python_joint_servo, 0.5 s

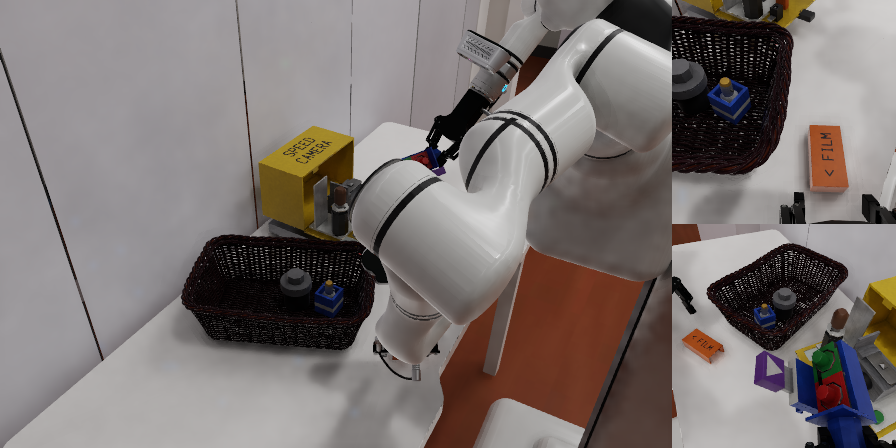R joints 74 45 -28 121 -78 -24 -27, 292 -153 186, 34 55 -77, 90 -44 9, 28. L joints -17 -53 -3 -110 85 8 50, 178 199 55, 26 -53 -81, -87 -48 4, 56. Camera -50 783 731, 42 -70 -58, -86 -51 0
right.servo_j([1.285, 0.784, -0.495, 2.116, -1.357, -0.422, -0.468])
right.gripper.move(0.028)
left.servo_j([-0.305, -0.928, -0.059, -1.926, 1.482, 0.132, 0.875])
left.gripper.move(0.056)

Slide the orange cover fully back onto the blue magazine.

right.gripper.move(0.000)
left.servo_j([-0.265, -0.971, -0.020, -1.894, 1.410, 0.212, 1.027])
